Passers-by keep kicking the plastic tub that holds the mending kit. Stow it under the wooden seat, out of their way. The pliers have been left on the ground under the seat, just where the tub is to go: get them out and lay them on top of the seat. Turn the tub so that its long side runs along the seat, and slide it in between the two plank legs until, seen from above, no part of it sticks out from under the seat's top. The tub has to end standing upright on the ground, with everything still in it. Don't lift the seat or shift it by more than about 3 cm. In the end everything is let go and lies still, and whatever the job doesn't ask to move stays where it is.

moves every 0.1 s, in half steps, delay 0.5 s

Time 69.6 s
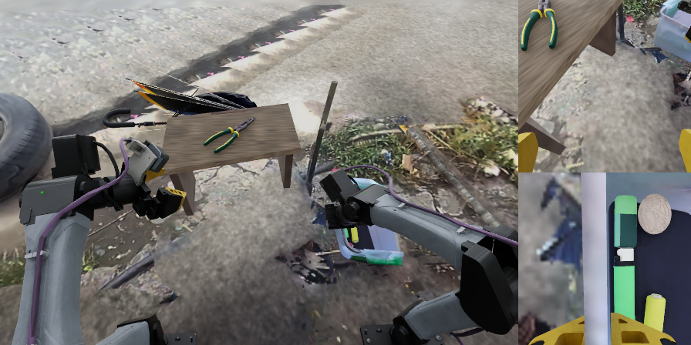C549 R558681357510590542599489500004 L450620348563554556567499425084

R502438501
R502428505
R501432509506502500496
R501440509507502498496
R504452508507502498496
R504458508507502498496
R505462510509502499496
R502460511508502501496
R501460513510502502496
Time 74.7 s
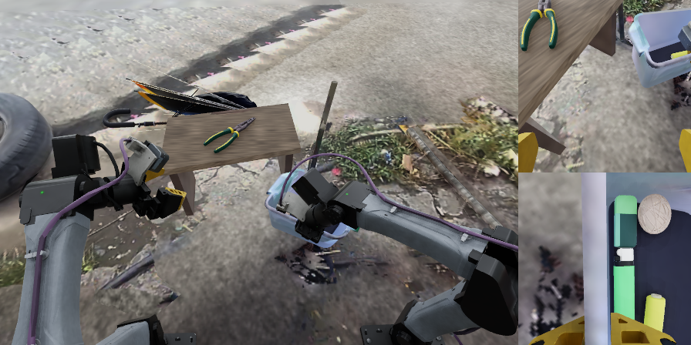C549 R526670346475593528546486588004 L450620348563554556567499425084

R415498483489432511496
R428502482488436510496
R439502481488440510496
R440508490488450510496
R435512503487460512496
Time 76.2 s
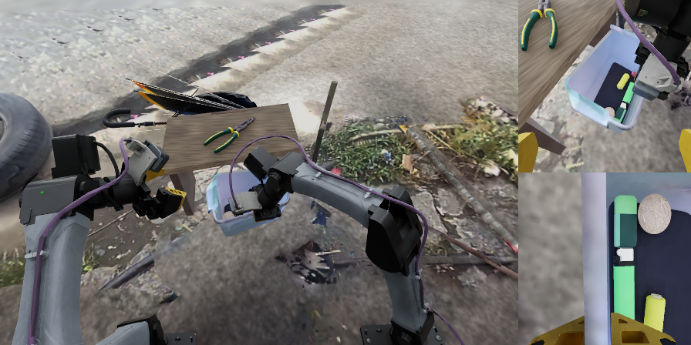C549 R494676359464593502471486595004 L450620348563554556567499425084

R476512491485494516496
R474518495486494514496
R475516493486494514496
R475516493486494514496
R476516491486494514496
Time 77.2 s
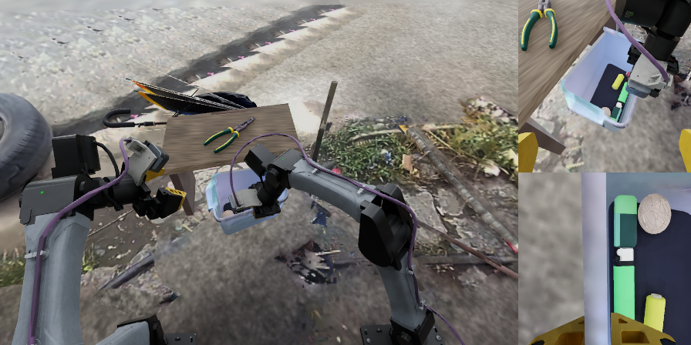C549 R494678362464593500468487594004 L450620348563554556567499425084

R488508487491496507496
R490506488494496504496
R494504487
R499502487
R502502488
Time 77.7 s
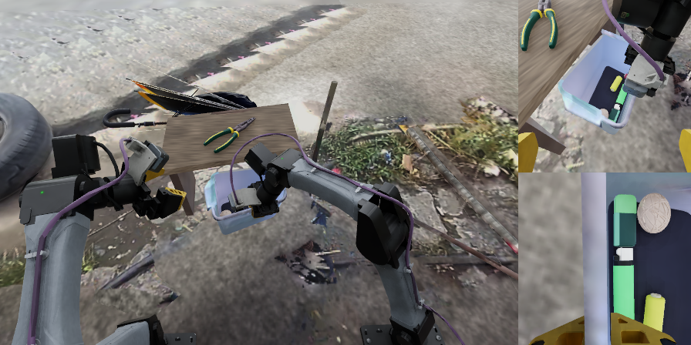C549 R493679363461592498468489594004 L450620348563554556567499425084

R502502490
R504502491
R504502491
R504502491
R504502491
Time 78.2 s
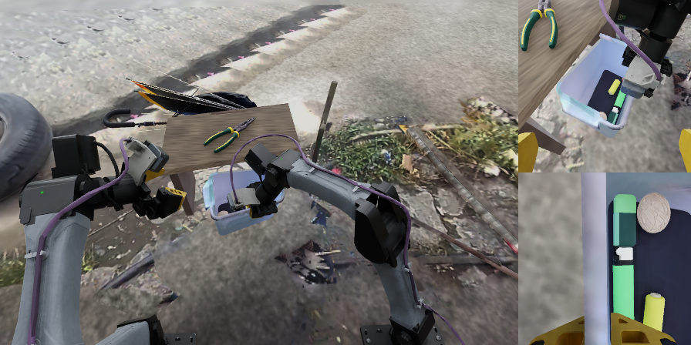C549 R491680363458591496468489594004 L450620348563554556567499425084

R504502491
R504502491
R503502493499500497536
R504502491499500497536
R504498495499500497525
R507494505
R510492512
R508492512
R505492508
R505478508
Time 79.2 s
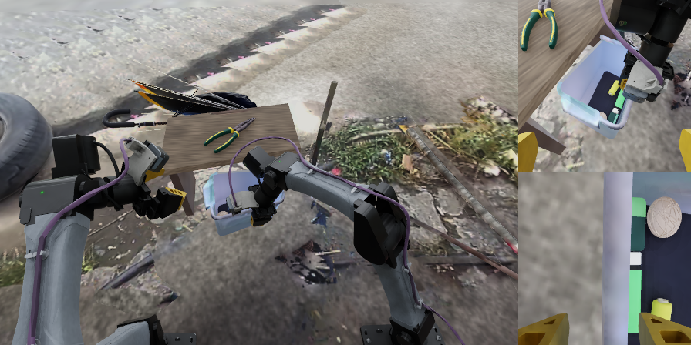C549 R490681360458591494465491593039 L450620348563554556567499425084

R506464507
R505426504
R507398498
R511406489502516505500
R517436477500528506500
R521470467496542509500
R511474476503550516500
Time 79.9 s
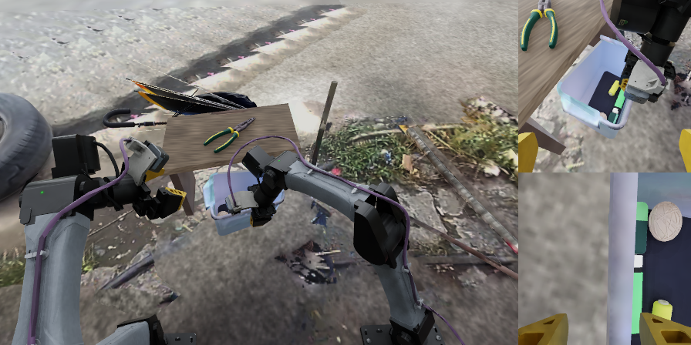C549 R490678360458591493465491593039 L450620348563554556567499425084

R495474490509556522500
R486470497514558526500
R482468502517560530500
R483466506517562530500
R483464511519564530500
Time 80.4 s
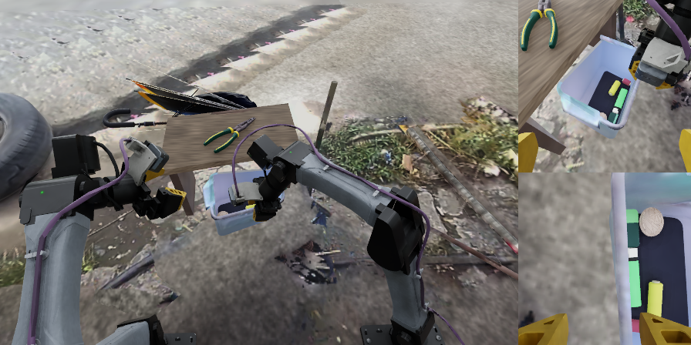C549 R493667357456590496473491596039 L450620348563554556567499425084

R484462515518564532500
R487464517518564532500
R489462519518566532500
R490460522518566532540
R490460522517566534540
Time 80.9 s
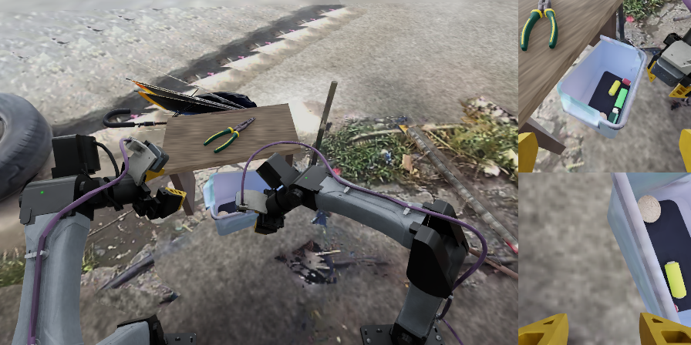C549 R495667349449585513507489599039 L450620348563554556567499425084

R493460525517568534534
R495458526517568534514
R496456526519568535507
R499456525518568537500
R503458527518570537500
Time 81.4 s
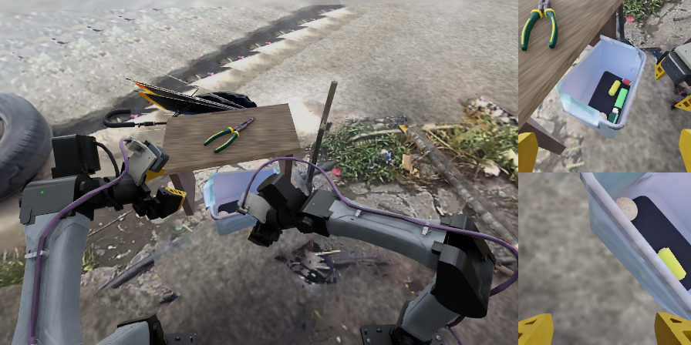C549 R495666346447579533538488592069 L450620348563554556567499425084

R505456527518570537500
R505458527519566535500
R507464526518564532500
R508470524517556528500
R506476524514548525500
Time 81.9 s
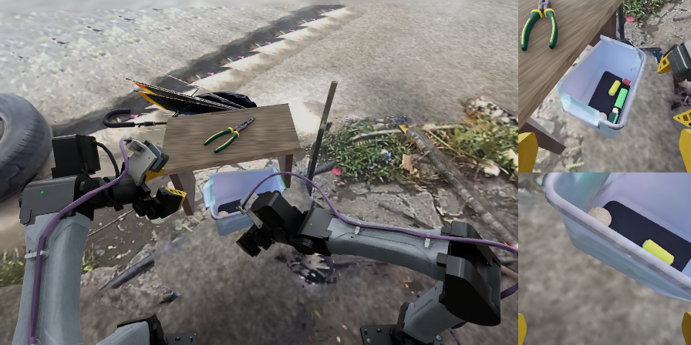C549 R494666346453571552566490574092 L450620348563554556567499425084

R504480523512536519500
R500484522511526515500
R497484520513520511500
R496484518512516509500
R494484517512514509500
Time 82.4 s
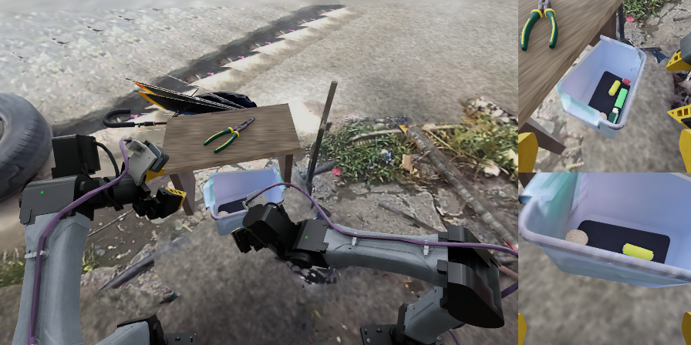C549 R495662346462564567585496552092 L450620348563554556567499425084

R492484516512512509500
R491484512510510508500
R494484511508506507500
R497486507504504506500
R498490506
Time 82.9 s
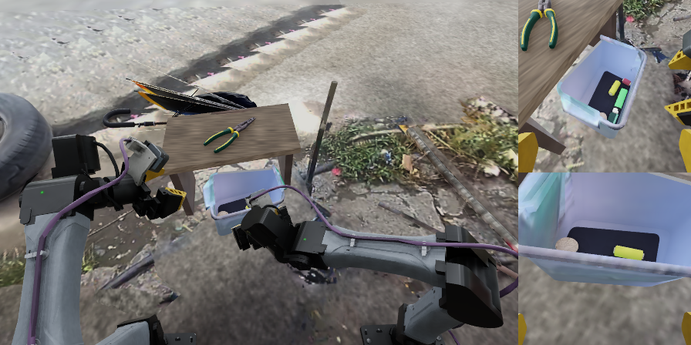C549 R496662347467561572590499543092 L450620348563554556567499425084

R499494502
hold
hold
hold
hold
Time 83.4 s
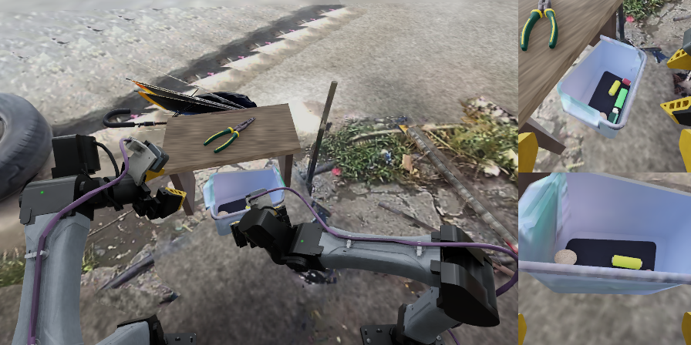C549 R495660348468557576592500539092 L450620348563554556567499425084

R502510501
R502520501
R501546503503500499500
R503576503504498500500
R509606504
R512616507504500495500
R506592507507498498500
R505584510510498502500
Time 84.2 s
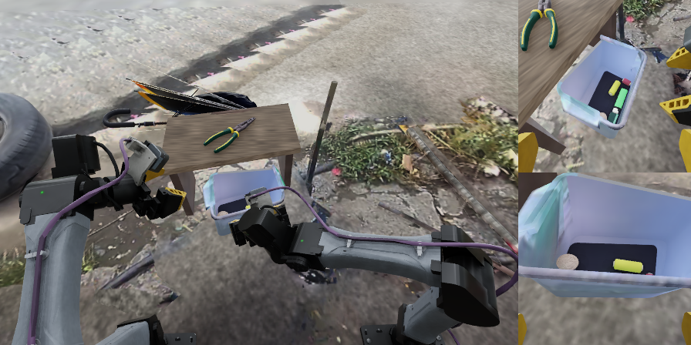C549 R494659349467555577592502538092 L450620348563554556567499425084

R506584513510498502500
R508570514508498501500
R508562524507500498500
R504552536509500499500
R498540551507498498500
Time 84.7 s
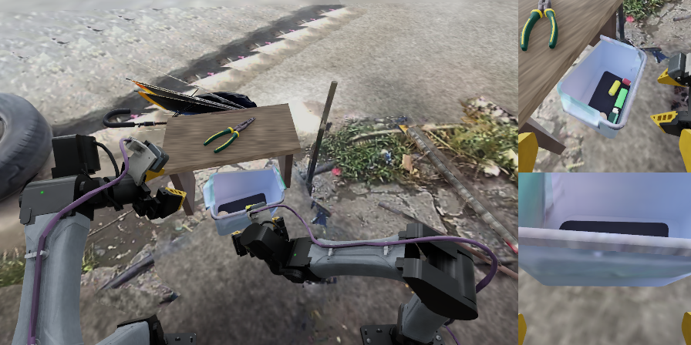C549 R494676349467555577592502538092 L450620348563554556567499425084

R495530560504498495500
R487512568503496497500
R474498569502492501500
R473502567501490498500
R477512568500490496500
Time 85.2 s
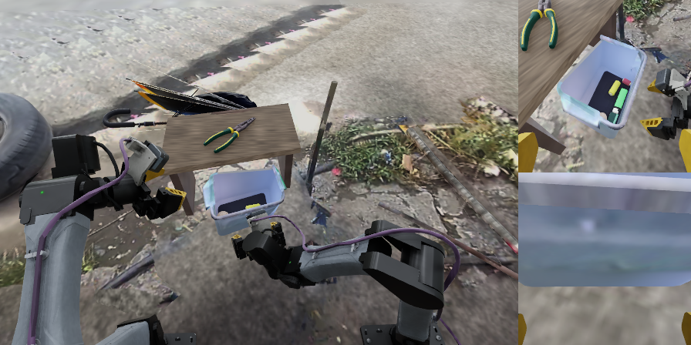C549 R493688352466551579593503538092 L450620348563554556567499425084

R478514571498490495500
R480516571498490495500
R480520570496490494500
R483522568496490492500
R484524566495490492500
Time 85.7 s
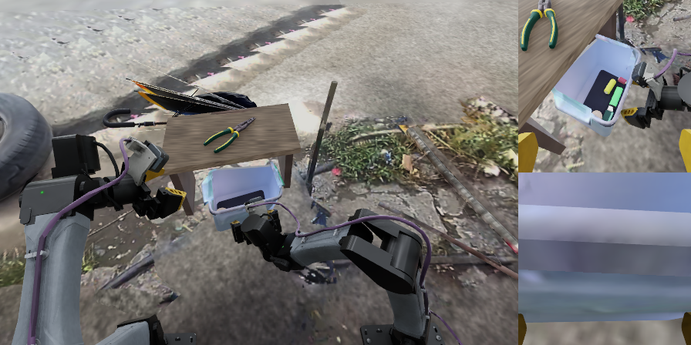C549 R491690367469549582594502535092 L450620348563554556567499425084

R488526560495490490500
R493528542493490489500
R494532532493490489500
R496532528493490489500
R496532528493490491500
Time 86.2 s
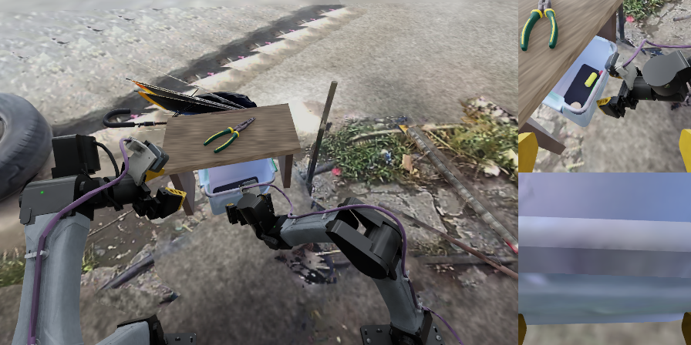C549 R487690383468547582594503535092 L450620348563554556567499425084

R499532525493490491500
R500530517493492491500
R501532515493492491500
R501530515493492491500
R501532515493492491500
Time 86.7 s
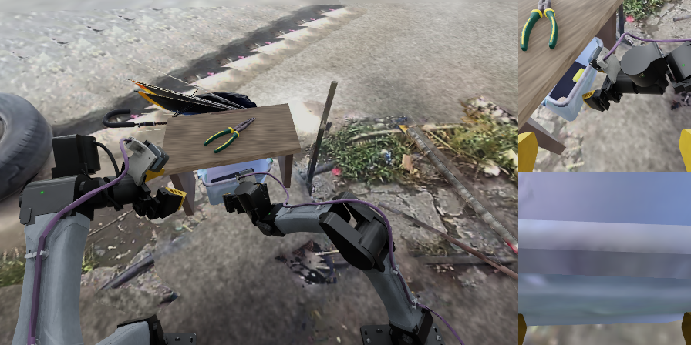C549 R484690392467546582593503535092 L450620348563554556567499425084

R503532516493492491500
R504532512493492491500
R504532506493492491500
R506532502493494491500
R507532498493494491500
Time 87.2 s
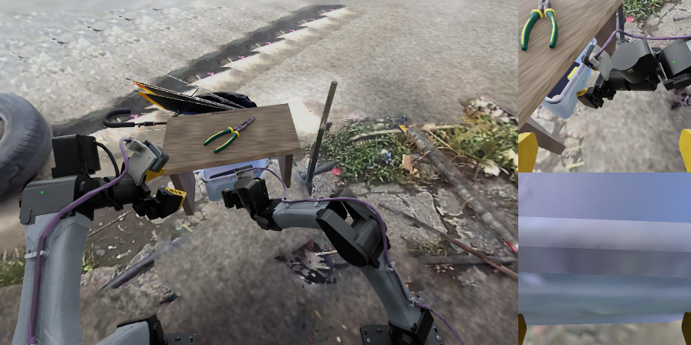C549 R483690396467547582593503536092 L450620348563554556567499425084

R507534498493494491500
R507532498495494492500
R507530498495494492500
R504520500496496494500
R501510496
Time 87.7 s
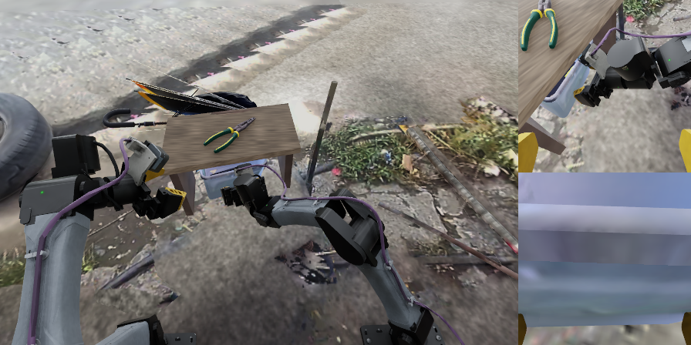C549 R482690398467547582593503536092 L450620348563554556567499425084

R496500494
R493498495
R495498496
R497498497
hold
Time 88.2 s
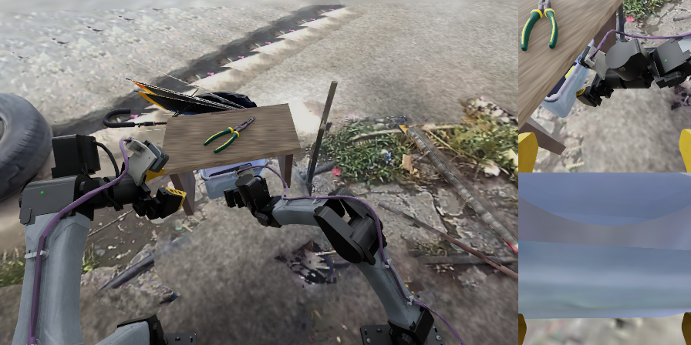C549 R484694399468550580593500537092 L450620348563554556567499425084

R503496486
R508496473
R516494446
R521484420
R513452419507500509500
R513428419509502510500
R515416426512506513500
R523408432511510515500
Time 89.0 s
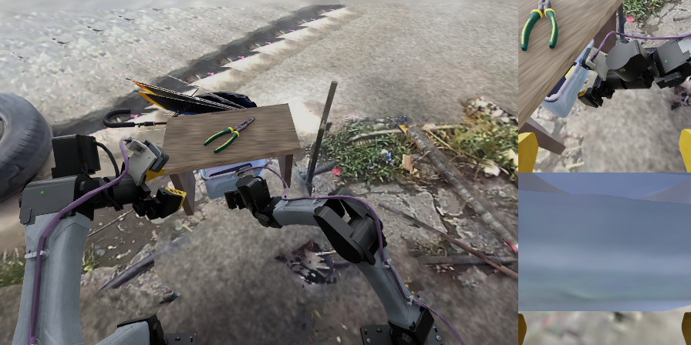C549 R485698397468553579592499538092 L450620348563554556567499425084

R519414454513510516500
R520388458511512515500
R524370453510512514500
R526362452508512512500
R528366455505510508500
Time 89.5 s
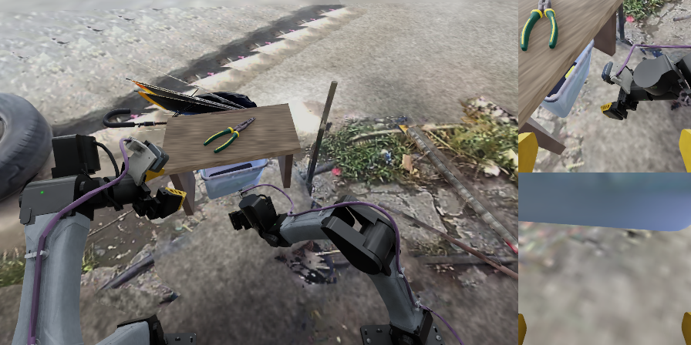C549 R488699381467557575590496543092 L450620348563554556567499425084

R529408468503510503500
R532446478498512499500
R525470486500510500500
R518472492501510503500
R512464496504508506500
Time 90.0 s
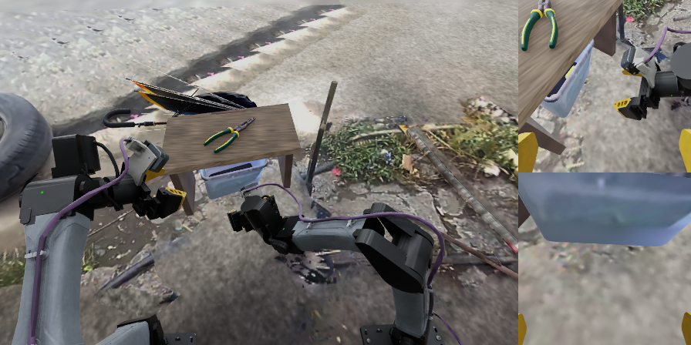C549 R489679370463551578590500543092 L450620348563554556567499425084

R511460498506510507500
R510458497505510508500
R509458499507508509500
R507460498505506508500
R506472500504506506500
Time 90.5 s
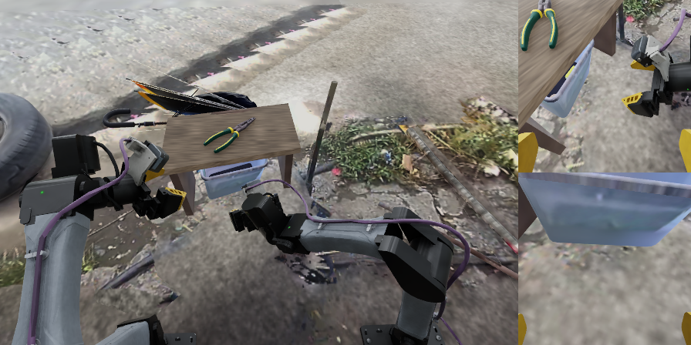C549 R492674367465553577591498542092 L450620348563554556567499425084

R504490501
R502504501
R500508500
R498506499
R498506499
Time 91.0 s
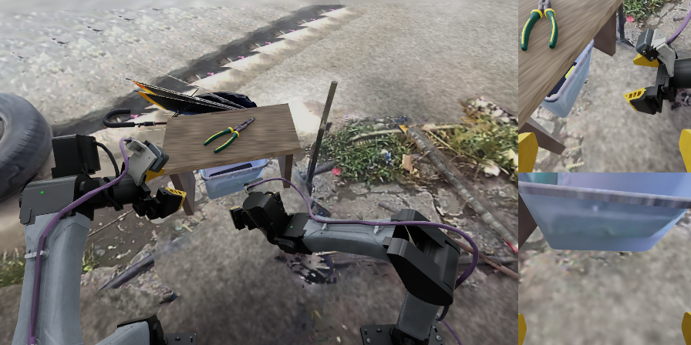C549 R493669366466551579592500540092 L450620348563554556567499425084

R498506499
R498504499
R498504499
R497504501
R497504501
R497504501
R497504501
R497504501
R497504501
R497504501
R498504499
R500506500
R500506500
R500506500
R500504500
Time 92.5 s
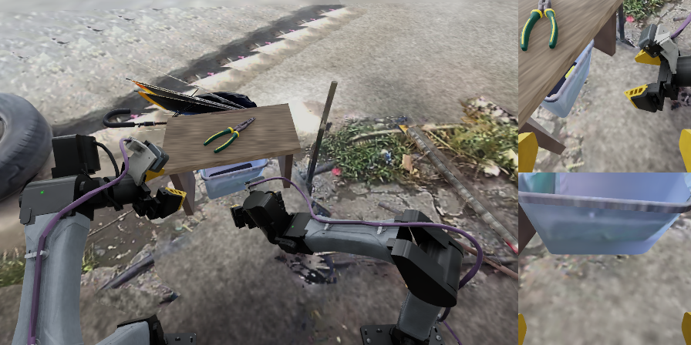C549 R493668366467550580593500538092 L450620348563554556567499425084

hold
hold
hold
hold
hold
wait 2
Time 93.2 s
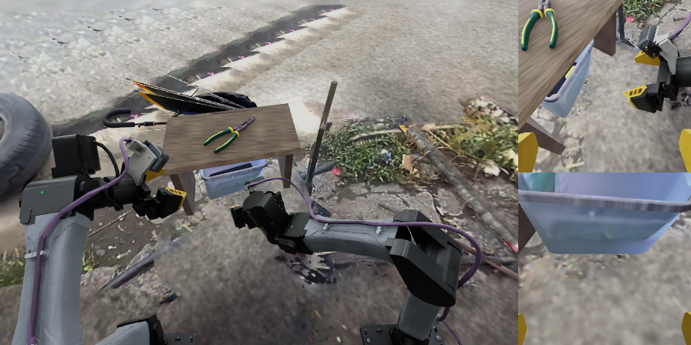C549 R493669366467550580593500538092 L450620348563554556567499425084

hold
hold
hold
hold
hold
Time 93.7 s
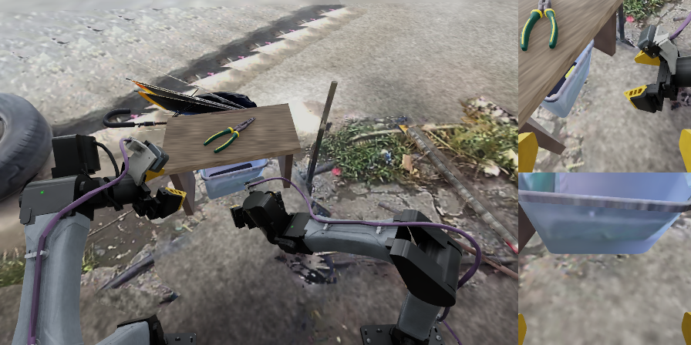C549 R493669366467550580593500538092 L450620348563554556567499425084

done
